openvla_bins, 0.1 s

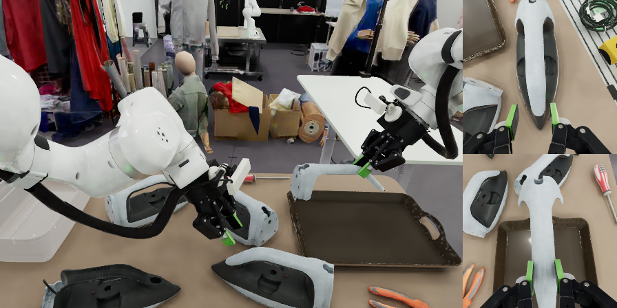R 320 36 783, -60 69 39, -3 -51 86, 31. L 2 168 677, 52 80 30, -31 50 -81, 46. Camera 625, 4 -86 -51

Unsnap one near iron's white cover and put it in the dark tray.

143 134 139 128 129 128 0 129 128 128 128 128 128 130
